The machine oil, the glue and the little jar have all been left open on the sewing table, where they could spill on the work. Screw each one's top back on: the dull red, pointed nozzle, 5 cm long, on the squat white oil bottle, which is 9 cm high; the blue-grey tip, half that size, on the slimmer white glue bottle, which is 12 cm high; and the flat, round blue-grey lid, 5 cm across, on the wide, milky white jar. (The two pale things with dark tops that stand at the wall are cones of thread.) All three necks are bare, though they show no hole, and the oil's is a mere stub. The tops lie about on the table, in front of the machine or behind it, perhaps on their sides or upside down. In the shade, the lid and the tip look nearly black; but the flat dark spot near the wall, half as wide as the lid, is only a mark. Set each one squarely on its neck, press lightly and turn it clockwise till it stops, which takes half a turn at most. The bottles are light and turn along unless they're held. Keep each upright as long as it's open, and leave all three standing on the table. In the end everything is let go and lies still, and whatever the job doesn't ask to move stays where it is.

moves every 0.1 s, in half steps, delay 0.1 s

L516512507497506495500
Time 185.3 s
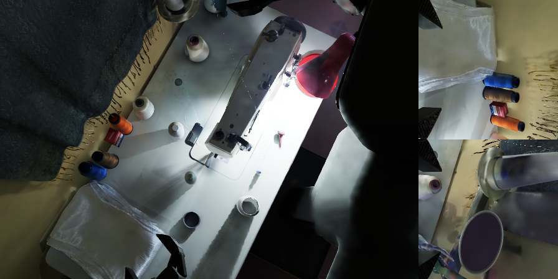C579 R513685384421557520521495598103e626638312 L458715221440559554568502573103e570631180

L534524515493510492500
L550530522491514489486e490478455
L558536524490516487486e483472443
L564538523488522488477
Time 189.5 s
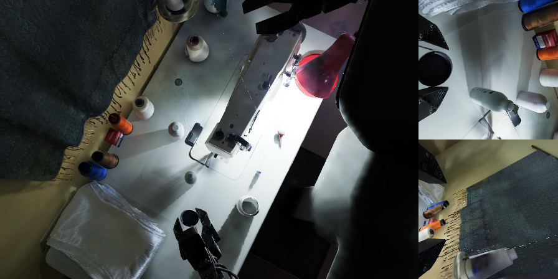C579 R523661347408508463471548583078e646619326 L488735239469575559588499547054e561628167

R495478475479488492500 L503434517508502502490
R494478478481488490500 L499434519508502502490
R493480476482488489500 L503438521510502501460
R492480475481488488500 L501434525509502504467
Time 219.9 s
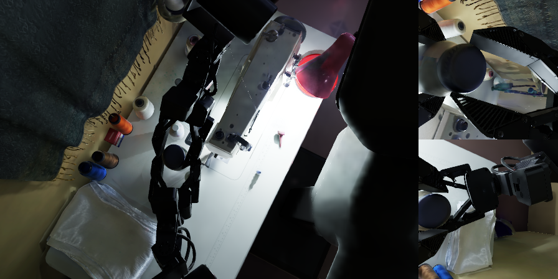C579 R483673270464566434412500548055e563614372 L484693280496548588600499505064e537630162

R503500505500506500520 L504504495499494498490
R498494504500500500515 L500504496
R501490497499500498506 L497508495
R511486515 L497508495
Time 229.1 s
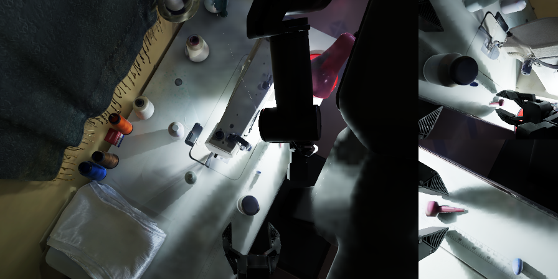C579 R560749299499599514400499500029e546630343 L530724238504564577600495498098e551613151

R505500497499500498464 L470438536491512505500
R503500498499500498478 L481460523497508502500
R502500499500500500478 L479472528496506505485
R501500502500500500478 L473478537491508508485
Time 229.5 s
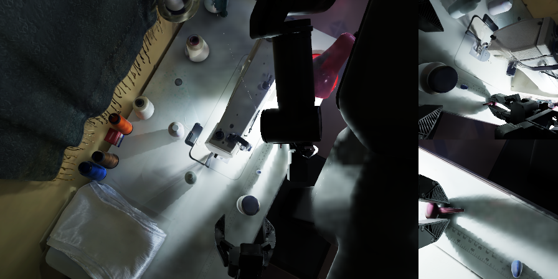C579 R560749299500599514400500500022e547630343 L527718242507568573600497494096e548609147

L457468557493510511481
L449474560493508511488e492528514
Re512504505 L456478556495508507494e494532517
R500488500e513502511 L453482558496506505500
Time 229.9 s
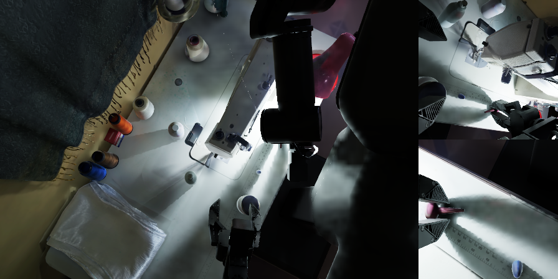C579 R560749299500599514400500500022e548630344 L519714251508573568599502486076e546612149

R502476499 L445486560496506505500
R498470497 L439482566498508504500
R496482498 L457486546
R491472492496504500490 L454490545502504503500
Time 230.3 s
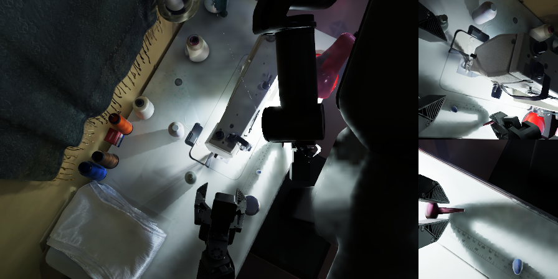C579 R561745299500599514400500500022e549629347 L510712261510576564598503481076e540621154

R490456487492508498490 L453500546499506498500
R484446484489510497490 L435500556499506498500
R485466490493506500490 L450496541
R480468486490508499490e484472521 L451498540503504501500
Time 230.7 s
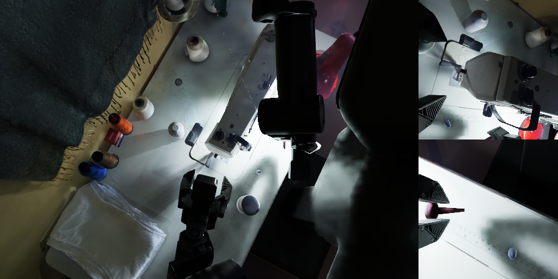C579 R559736296503600508400502506022e548626351 L501712269514577563597501477076e533629161

R482458478484512493490e482464529 L452508544501506495500
R468450477484514496490 L436508553502506496500
R479468487490510499490 L453502539
R482468481487510498490 L455504538503506498500
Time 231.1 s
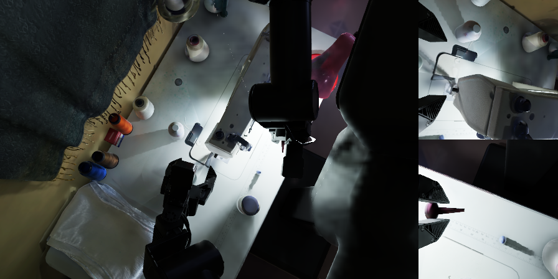C579 R557729292507600498401507513022e547620357 L492715276518576562596499473076e525635169

R483458475483512494490 L453514543503510494500
R472448472482516497490 L436514553504508495500
R479468487490510499490 L456504540
R481466483487510498490 L463514540503506501500
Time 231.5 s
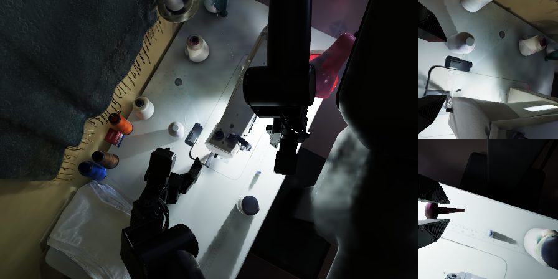C579 R555721287511599486403513521022e548616362 L484718283525575562595495468076e517639179

R481454476484512496490 L466532545503512501500
R476450475483514498490 L458534547503512501500
R479468484488510500490 L468520537503506501500
R487474489490506499490 L476522526503506501500
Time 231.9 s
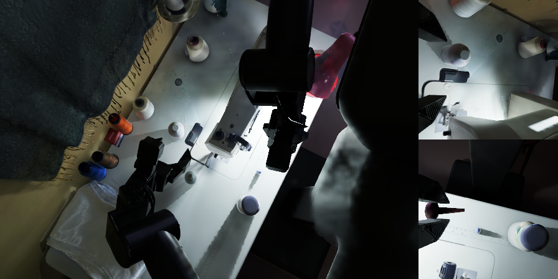C579 R552713282512596475406519527022e550612367 L478724290529574561592496461076e510642189

R487472486490506499490 L486528520502508503500
R486472487490508499490 L486528515500506504500
R488478491493506500490 L488520516
R490482494496504500490 L489518513501504502500
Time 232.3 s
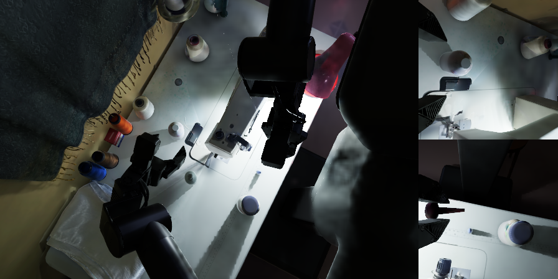C579 R550707279512594468407522531022e552610370 L475730292531574559590498456076e506642196

R492486493496502500490 L493514511
R490488494496502500490 L494512510
R491488496496504500490 L494510510503502501500
R493488495 L495510512
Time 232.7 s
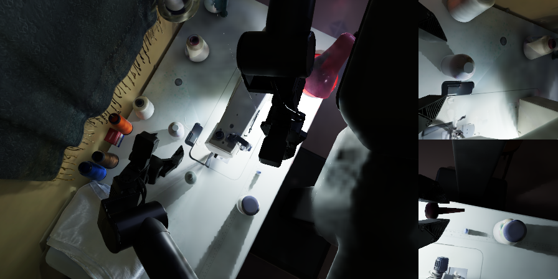C579 R549705278512593465408524532022e553609371 L474733293532574559589498454076e504642199

R495488496496502500490 L494512510501502502500
R494492497 L498506508
R494498501 L499500505
R496500500 L499498505
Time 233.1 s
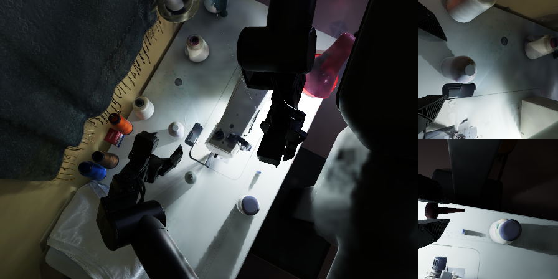C579 R549704277512592463409525532022e554608372 L474734294532574559589499454076e503642201

R496500500 L500500504
R497500502 L500500504
R497500502
hold
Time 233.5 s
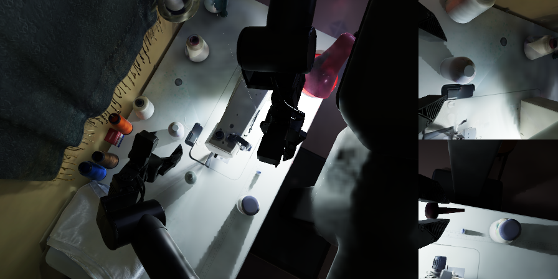C579 R549704278512592463409524532022e554608372 L474734294532574559589499454076e503642202

hold
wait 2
R493486492495504499490 L508512509
R489472485490508499490 L514524520
R481458479484512500490 L522536529
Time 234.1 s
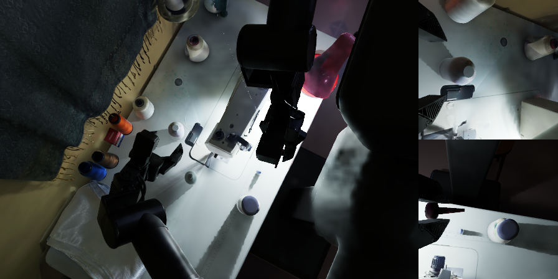C579 R548701276511591460409526534022e555607373 L475736296532574559589499454076e503643205

R476452475481512499490 L520540535
R469448474478514499490 L518540536
R464446475477516500490 L517536537
R459450478475516501490 L511526526
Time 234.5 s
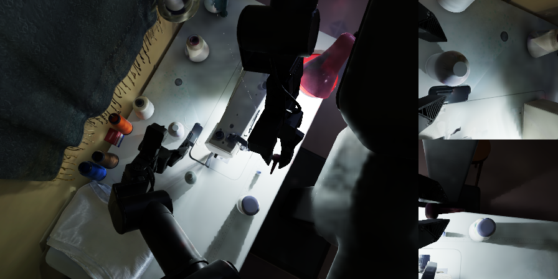C579 R542691270507583445413532538022e561605377 L479745302532574560589499454076e503643214

R456452477475516501490e541500515 L508516518
R450460483476516502490e538504510 L501508509500500500460
R448464482476516502490 L499502503500502500460
R445470488476514502490 L498500501500500500460
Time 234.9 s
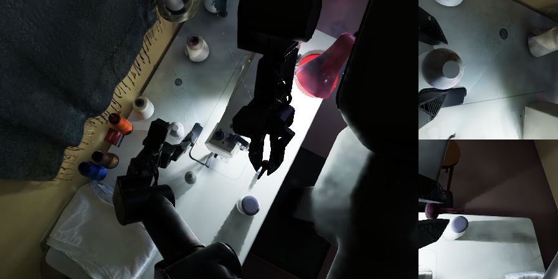C579 R533681266499572430417538540022e568604380 L480747305532574560588499453049e502643220

R444472491475512505490 L500500500500500500460
R444476496476514507490 L502500499500500500460
R447476496476512507490 L502500499499500498460e490496494
R450476501475510508490 L502484499499500498460e494500469
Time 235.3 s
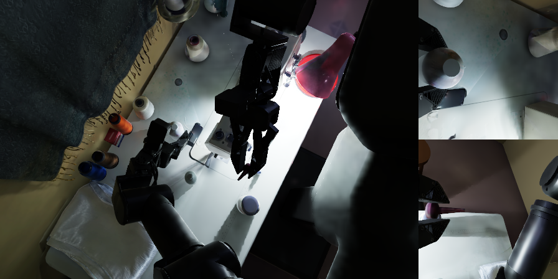C579 R521675263490557419418542539022e572605380 L481747305533573560589498454047e501642218

R447476505476510510490 L494468494
R455478510478510510490 L502444492501506502490
R461476513479508512490e529518497 L513434486502512499490
R477486511486506508490e523514496 L509450488502510499490
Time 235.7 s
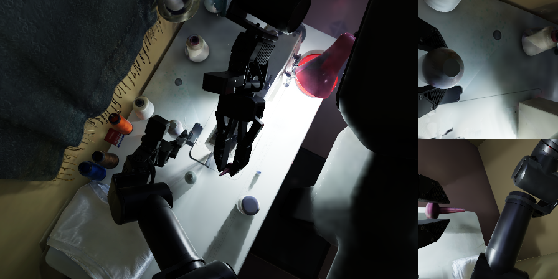C579 R511668265481540411416541537022e577607380 L480736303535574557586500449047e501642209

R478486513489506509490 L512452481502516499490
R476478514485504514490 L521442472501524497490
R477484516487504510490 L514448476500520500490
R481486518487504510490 L512448477500520500490
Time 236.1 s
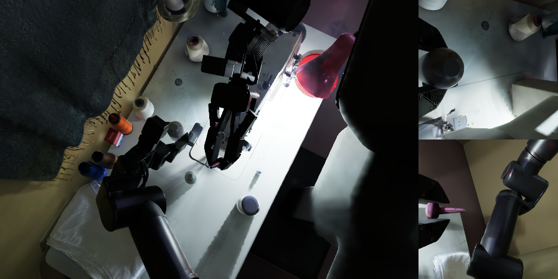C579 R507665267476531408415538535022e580608380 L482727299541575552579500439047e499640202

R480478521486504515490 L520438475501526497490
R483484522488504512490 L515444478502522499490
R485482522490502511490 L513442479502522499490
R485476525488502516490 L518436476501526497490
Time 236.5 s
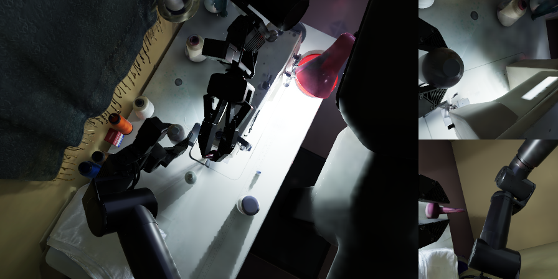C579 R504659271472520406412533533022e582610379 L485716294550574544568499426047e495637197

R486480524490502515490 L512442481502522499490
R490482527490502515490 L513440483502524499490
R490474531489502518490 L520434479499528498490
R493482527492502514490 L513442486502522499490
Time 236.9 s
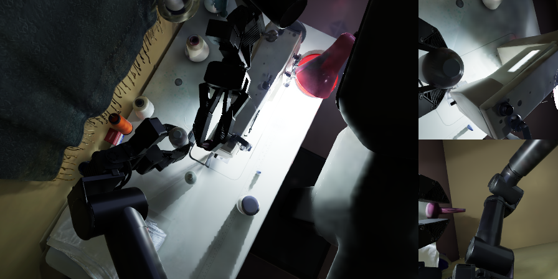C579 R502654276470508405408524531022e584610379 L487704289557575534553499415047e492634195

R493480527493502516490 L517444485502522499490
R494474529492502518490 L527438479501526497490
R495480526493502516490e512514493 L525444488502522499490
R494486517494500513490e507518489 L531448486502520499490
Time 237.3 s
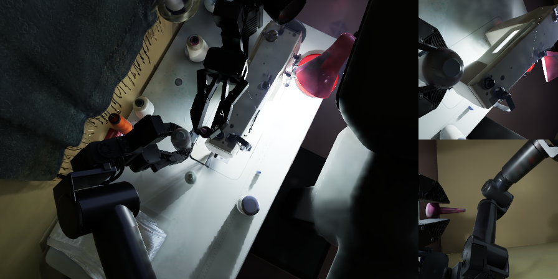C579 R501649282469500405406514531022e585612378 L490693286561575526539500408047e488631194

R490484511493502516490 L543446482501522497490
R490484506493502516490 L542448485501522497490
R495492503496500509490 L530466492501514497490e475476494
R495498496497500506490 L520470495501508497490e472472491
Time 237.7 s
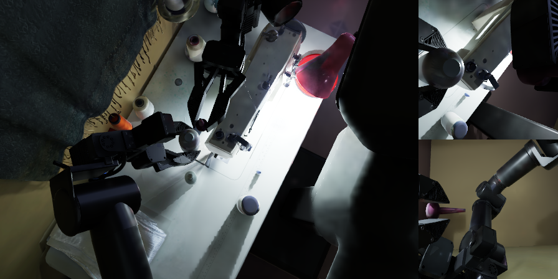C579 R499646283469493405405507531022e585615376 L497684284565574518527500404047e486629192

R494496490497500506490 L513470490497506499490
R493498488497500506490 L513468495499506498490
R492498491 L516474495500506496490
R493498492499502503490 L516478495e479474492
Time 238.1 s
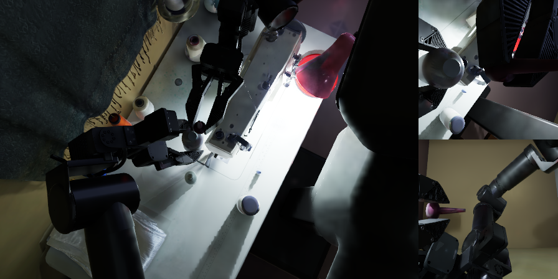C579 R498645282469490405405503531022e584617375 L498679283565575515523500403047e483625191

R496498493498500504490 L514482496e476470491
R496498493498500504490 L508484493498504501490
R496500493 L509484495
R494498494499500503490 L513484495
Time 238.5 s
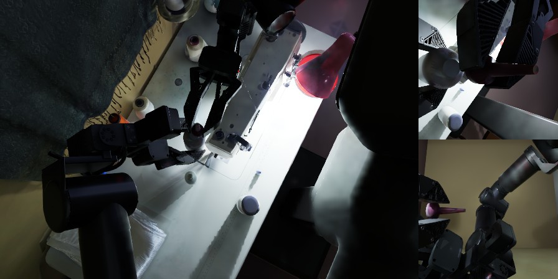C579 R497645280469489406405501531022e583618374 L499675283564575514522500402047e480622190

R497498495 L513488495
R498500497 L511492496e486482496
L508496498e486484499
L504498495
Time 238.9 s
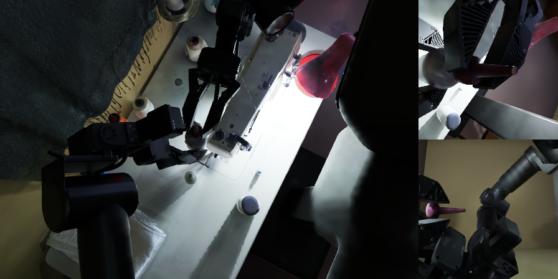C579 R497645280469488406405501531022e582619374 L499674282564575514522500402047e479621190

L507498496
L509500495
L507500496
L504500500
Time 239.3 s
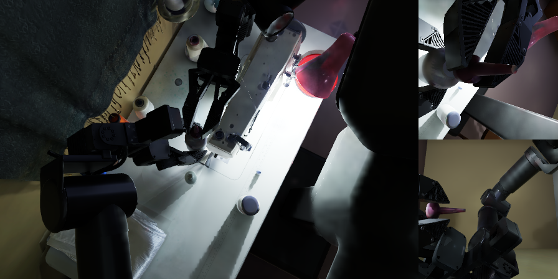C579 R497645280469488406405501531022e582619373 L500674282565574514522499402047e478620190

hold
hold
hold
R500506500 L502498503506502499490
R500514500 L503498510511502498490
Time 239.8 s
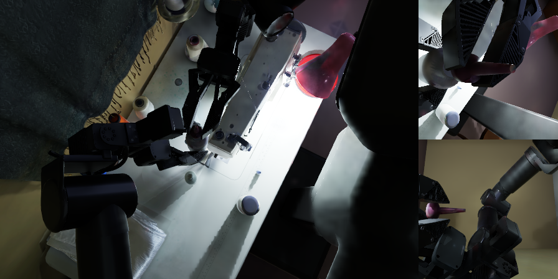C579 R497645280469488406405500531022e582619373 L500673282566574515520501402047e478620189

R500522500 L500502504
R500526500498500497490
R500520500
R502516499 Le490486499
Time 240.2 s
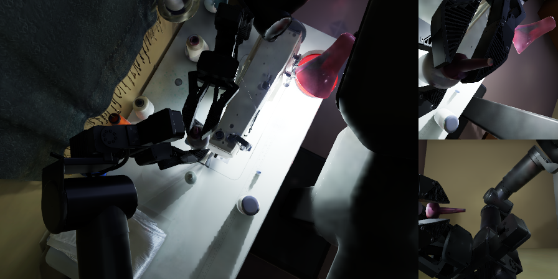C579 R496649280469488406405501531022e581621372 L501673283566573516520504402047e478620189

R502514499 Le487484498
R502516499 L495502496
R502518499
R500520500
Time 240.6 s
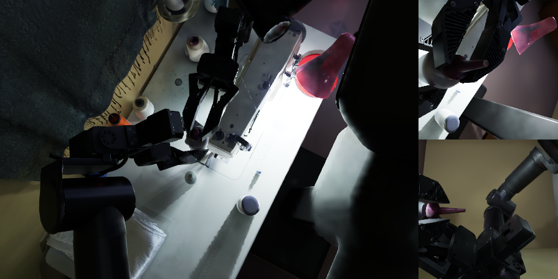C579 R497652280469487406405501531022e581623370 L500674283566574517521503402047e477618189

R500518500
R500514500
R500512500 L502496503
R499510503 L502496503
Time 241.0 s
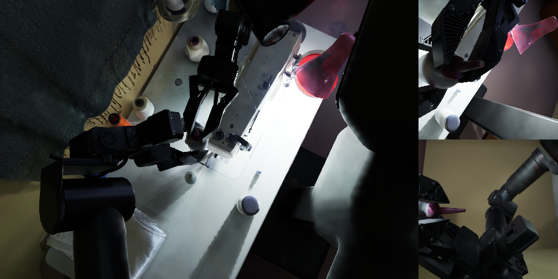C579 R497652280470486406405501531022e581623370 L500674283566574516521503402047e477618188

R499510503 L502496503
R498510501
R498512501
R499512503
R501512502
R501512502
R500512500
R500512500
R500512500
R501512502
R501512502
R501512502504518495490 L501500502500484500490
R502512503504534495490 L499500503500468500490
R509512499501536495490 L502500499499462498490
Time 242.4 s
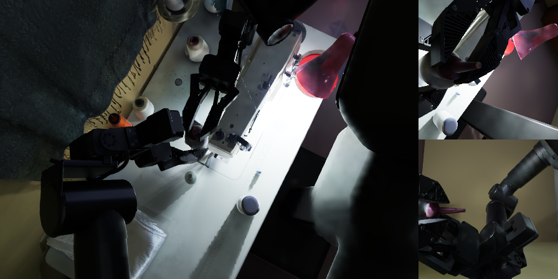C579 R495652280458487410410500543023e584623370 L500674284563573524532504405047e478617185

R509514499501536495490 L499502494499464498490
R509514499501536495490 L499502494500464500490
R508516498500536496490 L498502492498462501490
R508516498500536496490 L497504490498462501490
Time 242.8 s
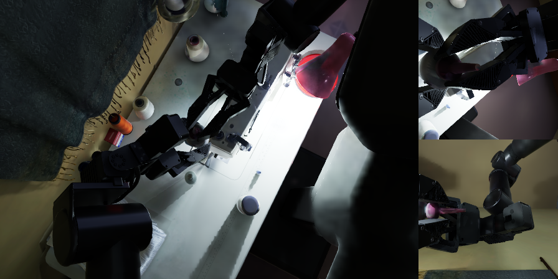C579 R495652281435487425425500566023e593623370 L499673285554573541557504418047e482614175

R508516498501536495490 L498504492498464501490
R506518499501536495490 L498506489497464499490
R506516499501536495490e544520472 L497504490497464499490
R505518497501536495490e543524466 L496506489498464501490
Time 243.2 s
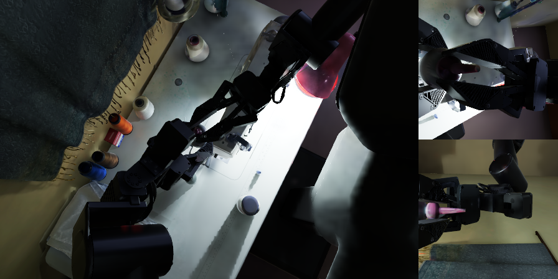C579 R495651281415487448448500585023e601626365 L499673286540572556580503440047e487611167

R504518500500538496490 L495504491498464501490e530498468
R504518500500538496490 L497506490497464499490e531502473
R503516501500538496490 L497506490497462499490
R501516497500520496515 L498506489498480501490
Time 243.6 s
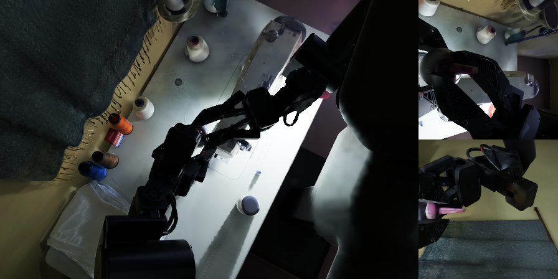C579 R495652281405486470470501595023e605630359 L498673286525572564592503461047e491611163

R501514497498506497515 L499506491
R498514501501500497514 L495504496
R499510503501500497506 L493506492
R500504500502484499500 L493508492497514502490
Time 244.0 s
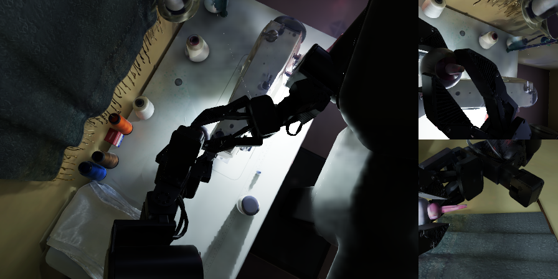C579 R495653281405487473472502596036e606631358 L499673286524572565592503462047e491611162

R500500500502470499500 L496508493497530502490
R499498505503464501500 L494504497498536501490
R500494504503464501500 L491506496499536503490
R499498505503464501500 L488508495499534503490
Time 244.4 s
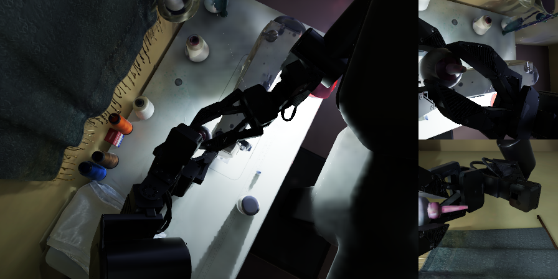C579 R496653280414488450449502586037e603628363 L500672285540572557580503440047e488611166

R498500504501464502500 L491510496498534501490
R496502505503464501500e479490515 L489508497498534501490
R498500504503464501500e478492513 L490508499498534501490
R495500507500466500500 L489508497498534504490
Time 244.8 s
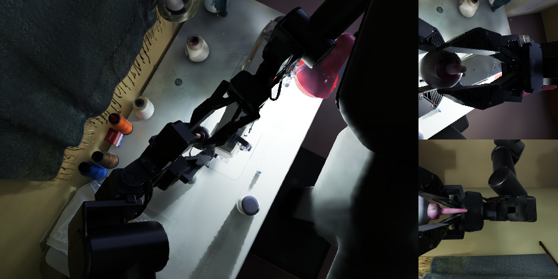C579 R497653279434488426425503566037e597625368 L501673284555572542558503419047e484615173

R494500506501466502500 L491508496498536504490
R497500502501464502500 L492506498498536501490
R497498502501464502500 L490508499498534501490
R495500503503480501463 L491508501498518501490
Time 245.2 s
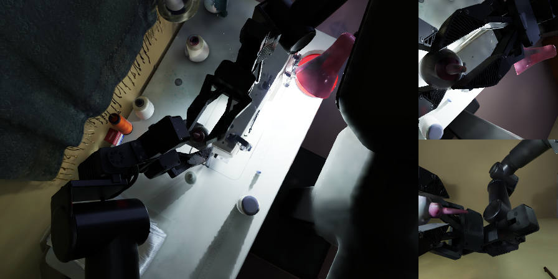C579 R497653280453487413412502547037e592624369 L501672283563572528537504407047e481617180

R494500501503496501463 L491508501e502510511
R498502501500500500473 L495508496e505508501
R502504499499498498478 L497508495
R500504500501500497478 L495508496
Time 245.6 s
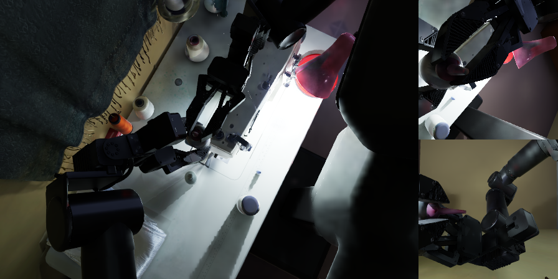C579 R496652280455487412411501545023e589624369 L501673284563573527535504406047e480619183

R499504498502500499478 L495508496
L498506497
L498504497
L498502497
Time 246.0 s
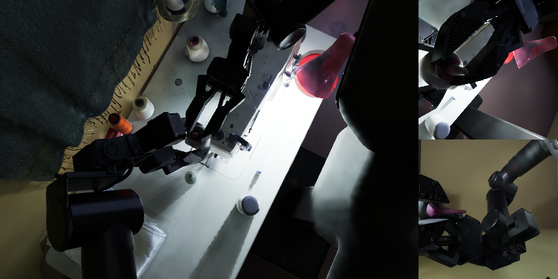C579 R496653280455488412411502545023e589624369 L500673284563573527535504406047e481618182

hold
R501502502500516500490 L497502499498484501490
R499504503500532500490 L497502502500468500490
R506504499499536498490 L502498499500464500490
R506506499499536498490 L501498497500464500490
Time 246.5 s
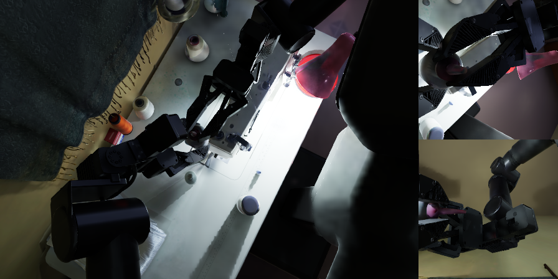C579 R495653280437488423423501564023e595625368 L499674285556573539555503416047e484617176

R506504499499536498490 L501498497500464500490
R504504500499536498490e546514476 L502498496500464500490
R504502500499536498490e546516471 L501498497500464500490
R503504501496538498490 L501498497500464500490
